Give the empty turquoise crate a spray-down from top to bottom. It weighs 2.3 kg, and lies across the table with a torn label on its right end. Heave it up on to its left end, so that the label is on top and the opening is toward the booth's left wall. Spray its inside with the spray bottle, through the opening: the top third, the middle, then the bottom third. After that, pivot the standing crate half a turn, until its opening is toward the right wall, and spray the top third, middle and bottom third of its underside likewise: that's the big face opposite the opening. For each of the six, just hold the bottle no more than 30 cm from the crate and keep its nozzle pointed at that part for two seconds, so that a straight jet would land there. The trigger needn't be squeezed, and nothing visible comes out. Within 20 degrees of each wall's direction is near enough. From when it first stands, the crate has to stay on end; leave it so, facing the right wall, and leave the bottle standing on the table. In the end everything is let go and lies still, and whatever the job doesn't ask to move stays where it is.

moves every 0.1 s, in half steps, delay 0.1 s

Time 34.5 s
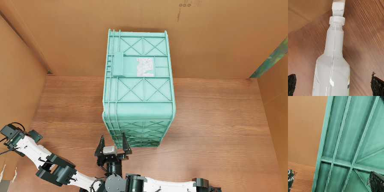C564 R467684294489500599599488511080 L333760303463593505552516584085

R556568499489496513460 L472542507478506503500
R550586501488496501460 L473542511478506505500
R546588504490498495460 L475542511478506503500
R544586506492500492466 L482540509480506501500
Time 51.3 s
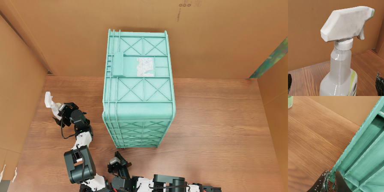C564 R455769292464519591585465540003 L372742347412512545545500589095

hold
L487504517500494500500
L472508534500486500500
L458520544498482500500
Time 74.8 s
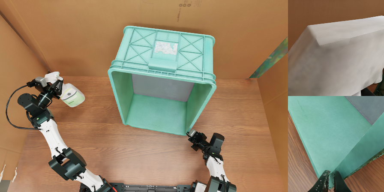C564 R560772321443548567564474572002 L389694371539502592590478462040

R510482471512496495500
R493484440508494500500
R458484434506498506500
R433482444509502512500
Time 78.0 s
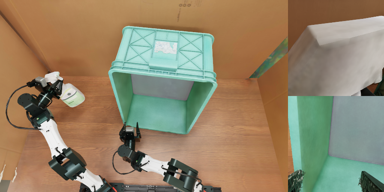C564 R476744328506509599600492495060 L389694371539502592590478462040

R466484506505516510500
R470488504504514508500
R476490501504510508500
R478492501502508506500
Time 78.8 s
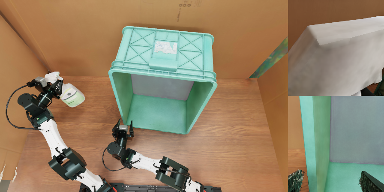C564 R469741331515506599599497485060 L389694371539502592590478462040

R484498497502504504500
R490500497
R492500496
R492500496
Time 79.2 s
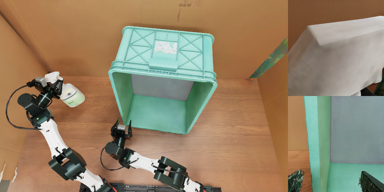C564 R468741331517505598599498483060 L389694371539502592590478462040

R492500496
R492500496
R496500498
hold
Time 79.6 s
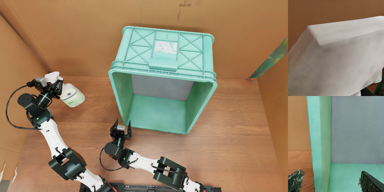C564 R467741330517505598599499483060 L389694371539502592590478462040

hold
hold
R487500519500498500495
R474498537500498500495
R473498556500496498494
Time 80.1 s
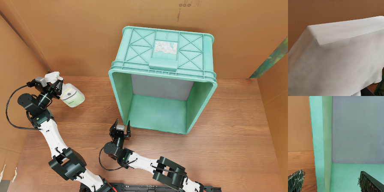C564 R464741331517505598599500483056 L389694371539502592590478462040

R477500565498494498495
R494502574498496496500
R500500570
R501502552500494496500
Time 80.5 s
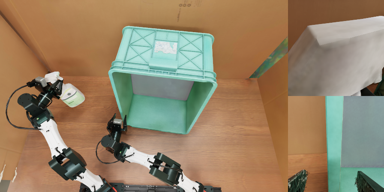C564 R462741341517505598598501483051 L389694371539502592590478462040

R500504542500494496500
R498502538500494496500
R500500540
R504498538
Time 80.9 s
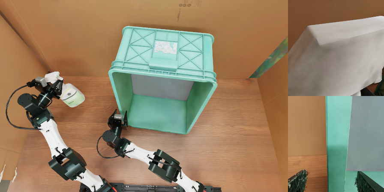C564 R462741346517505598599500483051 L389694371539502592590478462040

R504498532
R501498528
R501498528
R501500528
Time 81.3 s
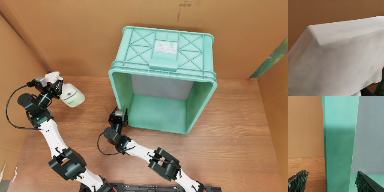C564 R463741350517505598599500483051 L389694371539502592590478462040

R503502528
R503502522
R503502516
R501500512498496496495
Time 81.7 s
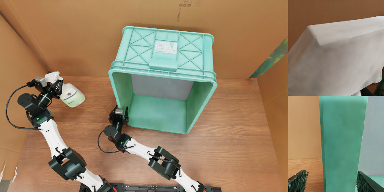C564 R463741352517505598599500483051 L389694371539502592590478462040

R501500512498496496495
R501498512500496498494
R503496512500498500494
R503498510500498500494
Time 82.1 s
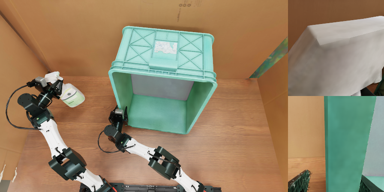C564 R463742352516506599599499484042 L389694371539502592590478462040

R500498506500498500494
R500500502500498500494
R500500500500500500494
R500500500500500500494
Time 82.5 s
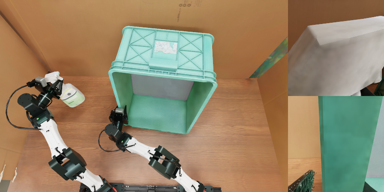C564 R463742353515506599599499485034 L389694371539502592590478462040

R500500500500500500494
R498500498500500500494
R496500498500498500494
R494500498500496500494
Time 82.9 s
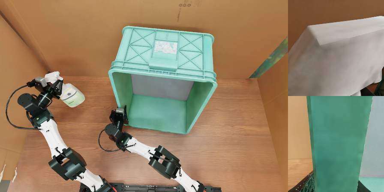C564 R464741353517506598599499483025 L389694371539502592590478462040

R494500500500496500494
R492500500500496500494
R490500501500494500494
R490500501500494500494
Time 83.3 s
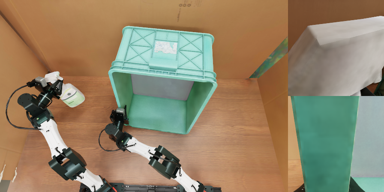C564 R465741353519505598598499481018 L389694371539502592590478462040

R488500503500492500494
R488500503500492500495
R488500501500492500495
R488500501500492500507
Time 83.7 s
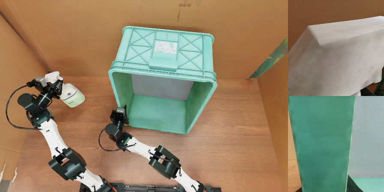C564 R465741353519505598598499481017 L389694371539502592590478462039

R488500501500492500500
R488500503500492500500
R490500503500492500500
R488500501500492500500
R488500501500492500500
R488500501500492500500
R488500501500492500500
R480516495498490496500
R471530488496488492500
R463548480491484488500
R452568471489480483500
R455568452489470483500
R458570432489460483500
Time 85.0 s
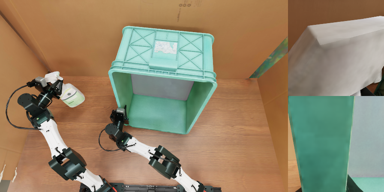C564 R465741353518505598598500482017 L389694371539502592590478462039

R465570410487450481500
R472568393485446481500
R482568387485444481500
R492566384487442481500
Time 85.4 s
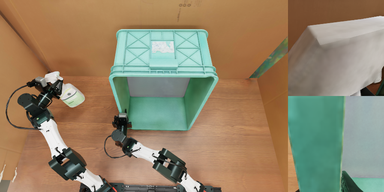C564 R466742342493505600600500507017 L389694371539502592590478462039

R502566386487444481500
R510566389487446481500
R522564391487446483500
R530564394487448483500
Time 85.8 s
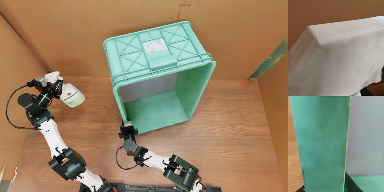C564 R470743329467506594594500533017 L389694371539502592590478462039

R539564398487448483500
R547564405487448483500
R553562411487448485500
R562562415485452485500
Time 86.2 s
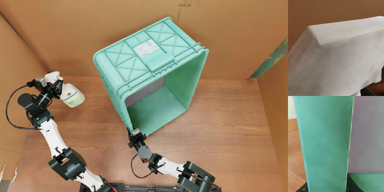C564 R477743317442507581581499559018 L389694371539502592590478462039

R570562420485456487500
R578556426485458489500
R585554433483460491500
R589554441484462493500
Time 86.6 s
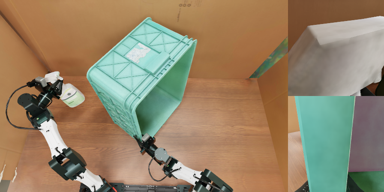C564 R485743309424508565565499576019 L389694371539502592590478462039

R500500500500500500507
R500500500500500500500
R485500515500510500500
R507508510498508498500
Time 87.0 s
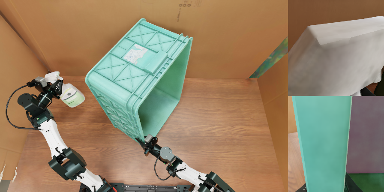C564 R485744308420508560560500580017 L389694371539502592590478462039

R509506510498510498500
R509504510498510498500
R509504510498510498500
R512522505494508494500
R514540503491508490500
R526550495489504489500
R535558488485498487500
R555554477485486489500
R574550466486476493500
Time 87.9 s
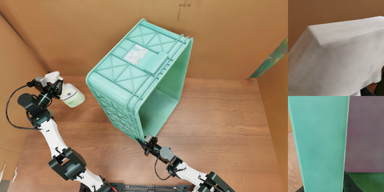C564 R487744307418509557557500582017 L389694371539502592590478462039

R586544463488468495500
R588538465488466497500
R588534467488464499500
R583528472488466501500
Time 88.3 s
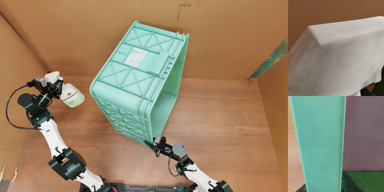C564 R499745303409509540540501591017 L389694371539502592590478462039

R500500500500500500500
R500500500500500500500
R490502509500510500500
R503502510498506500500
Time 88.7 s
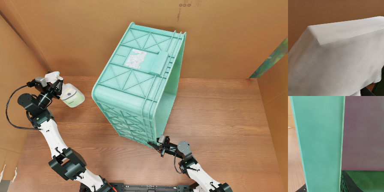C564 R501745303408510537537500593017 L389694371539502592590478462039

R503500510498506500500
R500500508498506500500
R502508508496506498500
R504516506494506498500
R506526504490508497500
R510536501486508495500
R522536499486502495500
R532536496486496497500
R544530492488488499500
R553528489488484499500
R559526489488482499500
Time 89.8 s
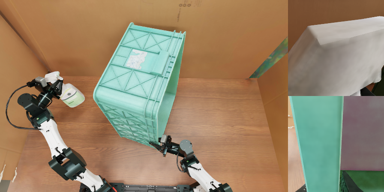C564 R506745302405509529530501596017 L389694371539502592590478462039

R558522491490482499500
R542520494492488498500
R536518494492488500500
R534514496492490500500
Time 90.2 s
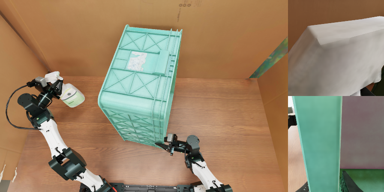C564 R512746302403510521521501598017 L389694371539502592590478462039

R530514496492492500500
R524514497492496500500
R524514499492496500500
R514512499494498500500
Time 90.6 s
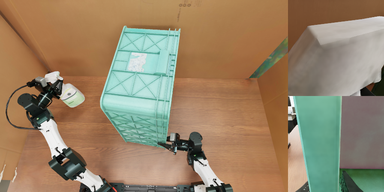C564 R514746302402510517517501598017 L389694371539502592590478462039

R504510498498498502500
R496508498498498502500
R490508497498498500500
R494508498
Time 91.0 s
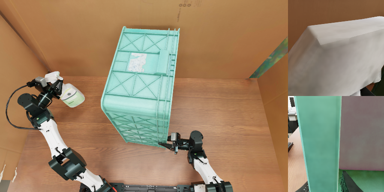C564 R515746302401508515515500599018 L389694371539502592590478462039

R494508498
R494508498
R494508498
R494508498
R494508498
R494508498
R494508498
R494508498
R494508496498502500533 L520500505500504500490
R496508494498502500533 L541500510500510500490
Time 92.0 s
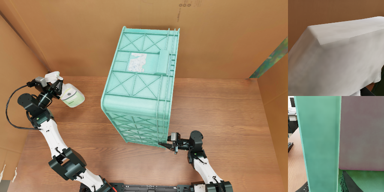C564 R514746302402508515515499599034 L389694371539502592590478462039

R500508492494502500516 L563500513500516500490
R501510488494500500500 L587500519502524500490
R501508488 L591500519502526500490
R509508485496504500540 L593502517500526498490
